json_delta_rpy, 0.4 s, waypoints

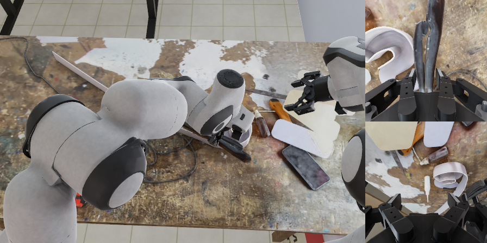R 547 -313 207, 28 58 -77, -94 34 -9, 85. L 439 -84 106, -1 1 -100, -88 48 1, 35. Camera -49 10 1079, 49 3 -87, 4 -100 -1

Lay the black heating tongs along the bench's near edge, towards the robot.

{"right": {"position": {"x": 0.0, "y": -0.1, "z": 0.1}, "rotation": {"roll": 0.0, "pitch": -0.1, "yaw": 0.0}}, "left": {"position": {"x": -107.4, "y": -70.8, "z": -9.6}, "rotation": {"roll": -0.3, "pitch": -0.7, "yaw": 16.8}, "grip": 0.00}}
